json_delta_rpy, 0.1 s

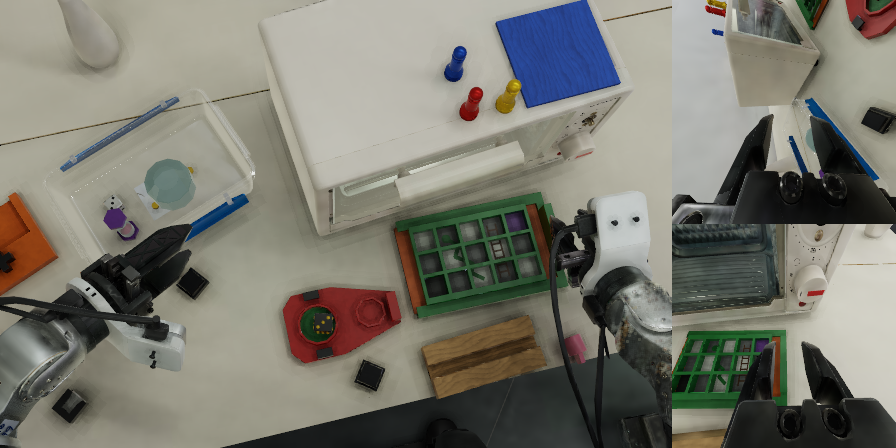R 290 -263 64, 80 2 -60, 0 -100 -3, 25. L 334 126 118, 53 -76 -38, -31 24 -92, 37. Camera 142 16 819, 25 -5 -97, -21 -98 0

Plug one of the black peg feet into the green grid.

{"right": {"grip": 0.32}, "left": {"position": {"x": -2.3, "y": -7.9, "z": -8.1}, "rotation": {"roll": 2.5, "pitch": 2.9, "yaw": -1.7}, "grip": 0.49}}
